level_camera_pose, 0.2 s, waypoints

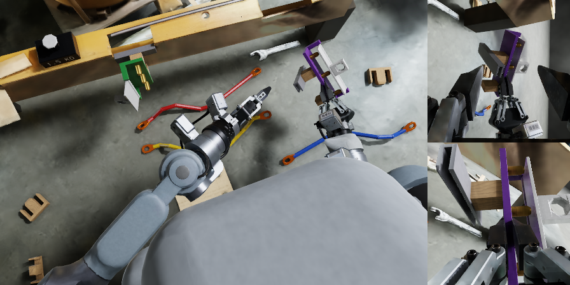R 294 982 331, -19 21 96, 75 -60 28, 8. L 117 894 276, 62 40 68, 39 -90 17, 55. Camera 1206, 0 98 17, 100 0 0
R574746333481521596575440528008 L529723319562540568539410517055

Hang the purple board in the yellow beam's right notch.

R569743330473516595565430530000 L532723320563540567532408524055
